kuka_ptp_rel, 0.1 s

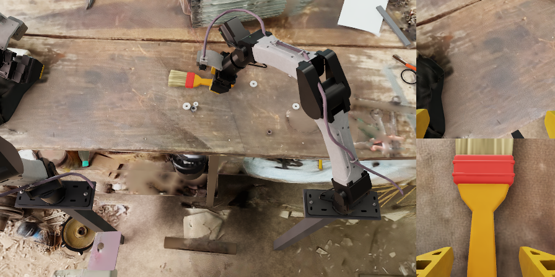R joints 37 135 105 -39 -22 -46, 385 -30 24, 3 51 -86, 100 -6 0, 53. L joints 26 73 80 -76 27 45, 269 448 253, 48 -26 -84, -42 -91 3, 93. Camera -253 -15 1011, 40 0 -92, 3 -100 2

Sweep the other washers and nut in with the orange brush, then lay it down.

R: PTP_REL {A1 0.03, A2 -0.07, A3 0.00, A4 -0.07, A5 0.02, A6 0.08}
R: GRIP(52.1)
L: GRIP(94.0)
